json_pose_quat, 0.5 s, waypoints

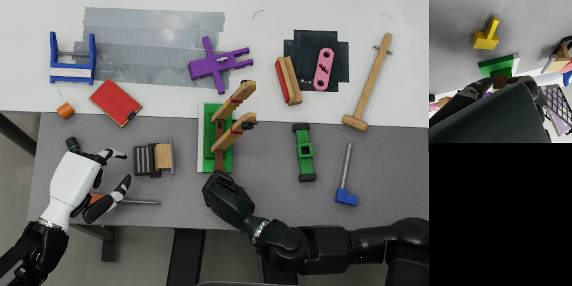R 353 24 48, 71 18 -68, 1 96 27, 19, tips -12 75 196, -5 113 194, -15 81 136, -37 91 130, -58 103 126. L 356 205 120, 33 -89 -32, 88 17 43, 30, tips 17 56 192, 26 140 188, 33 95 136, 54 101 128, 77 112 122. Camera 129 26 1140, 26 1 -96, 3 -100 0
{"right": {"position": [0.353, 0.024, 0.048], "rotation": [0.381, 0.055, 0.915, 0.122], "gripper": 0.019, "thumb": [-0.012, 0.075, 0.196], "index": [-0.005, 0.113, 0.194], "middle": [-0.015, 0.081, 0.136], "ring": [-0.037, 0.091, 0.130], "little": [-0.058, 0.103, 0.126]}, "left": {"position": [0.356, 0.205, 0.120], "rotation": [0.545, 0.607, 0.538, -0.212], "gripper": 0.030, "thumb": [0.017, 0.056, 0.192], "index": [0.026, 0.140, 0.188], "middle": [0.033, 0.095, 0.136], "ring": [0.054, 0.101, 0.128], "little": [0.077, 0.112, 0.122]}}

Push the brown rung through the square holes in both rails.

{"right": {"position": [0.363, 0.024, 0.049], "rotation": [0.385, 0.059, 0.913, 0.122], "gripper": 0.000}, "left": {"gripper": 0.037, "thumb": [0.017, 0.057, 0.192], "index": [0.026, 0.139, 0.187]}}
